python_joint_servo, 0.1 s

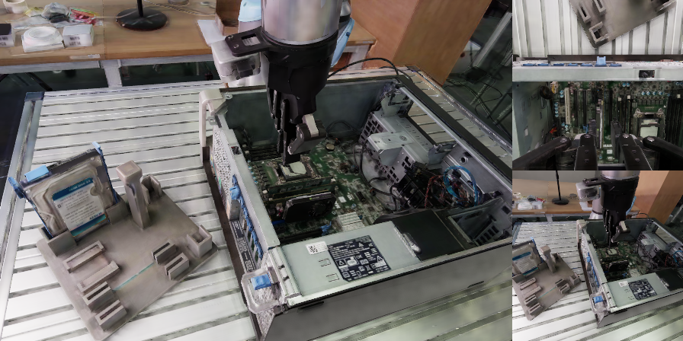R joints 55 -90 109 -104 -84 -124, 457 -121 215, -1 13 -99, -100 0 1, 18. Camera 751 -300 512, -64 29 -71, 31 94 11
arm.servo_j([0.961, -1.578, 1.906, -1.821, -1.465, -2.170])
arm.gripper.move(0.018)

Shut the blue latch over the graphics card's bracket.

arm.servo_j([0.739, -1.418, 1.722, -1.586, -1.313, -2.426])
arm.gripper.move(0.003)
